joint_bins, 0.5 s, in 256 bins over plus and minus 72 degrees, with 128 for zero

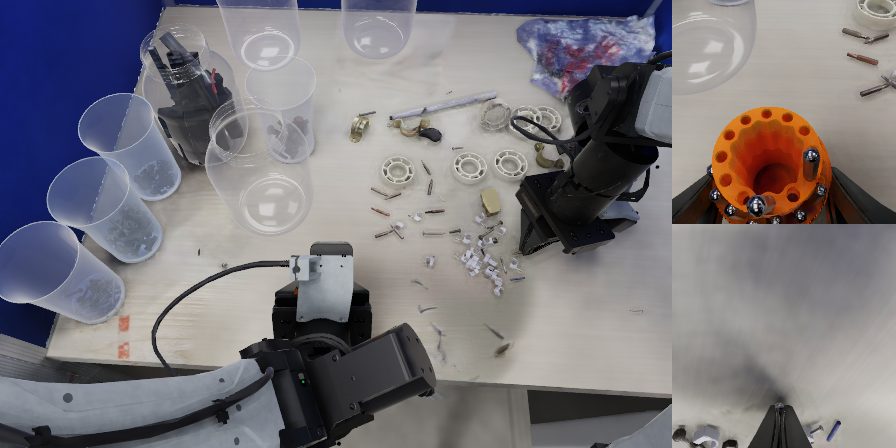R joints -4 110 69 -58 -9 65, 297 -227 18, -15 16 -98, -93 -35 9, 3. L joints -67 89 29 -5 -51 -57, 225 39 42, 82 7 -57, 6 -100 -3, 53. Camera 51 4 564, 44 4 -90, 5 -100 -2

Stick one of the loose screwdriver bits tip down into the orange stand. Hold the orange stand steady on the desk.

128 123 141 111 128 128 0 128 128 128 128 128 128 110
